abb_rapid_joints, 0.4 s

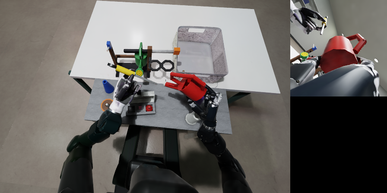R joints -20 -28 32 -28 -25 3 -38, 380 -99 288, 42 83 38, 22 -50 84, 69, tips -15 66 176, -16 150 183, -23 96 122, -42 99 120, -60 102 115. L joints -22 27 -25 -42 -78 -6 42, 392 132 348, 25 -47 84, 96 2 -28, 17, tips -4 103 167, -6 142 178, 4 105 117, 24 109 118, 42 111 116. Camera 171 60 717, 36 6 -93, 13 -99 -1
T_ROB_R: MoveAbsJ [-19.9,-27.9,31.9,-27.6,-24.9,3.3,-38.2], vmax, fine, tool0;
T_ROB_R: g_MoveTo 68.7;
T_ROB_R: Set_thumb [-14.8,66.1,175.5];
T_ROB_R: Set_index [-16.0,149.5,183.2];
T_ROB_R: Set_middle [-23.2,95.9,121.9];
T_ROB_R: Set_ring [-42.4,99.3,119.7];
T_ROB_R: Set_little [-60.4,101.7,115.0];
T_ROB_L: MoveAbsJ [-22.3,26.7,-24.9,-42.3,-78.0,-5.8,42.4], vmax, fine, tool0;
T_ROB_L: g_MoveTo 16.9;
T_ROB_L: Set_thumb [-4.4,103.1,166.8];
T_ROB_L: Set_index [-5.8,141.6,178.2];
T_ROB_L: Set_middle [4.4,104.6,116.5];
T_ROB_L: Set_ring [24.0,109.0,117.6];
T_ROB_L: Set_little [42.0,111.2,116.1];

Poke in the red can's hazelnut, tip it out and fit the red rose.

T_ROB_R: MoveAbsJ [-15.3,-19.4,32.0,-27.5,-16.6,0.0,-42.7], vmax, fine, tool0;
T_ROB_R: g_MoveTo 23.5;
T_ROB_R: Set_thumb [-14.8,66.0,175.5];
T_ROB_R: Set_index [-16.0,149.4,183.2];
T_ROB_L: MoveAbsJ [-21.7,25.6,-23.5,-42.7,-77.7,-4.6,42.3], vmax, fine, tool0;
T_ROB_L: g_MoveTo 0.0;
T_ROB_L: Set_thumb [-4.4,103.0,166.8];
T_ROB_L: Set_index [-5.8,141.8,178.2];
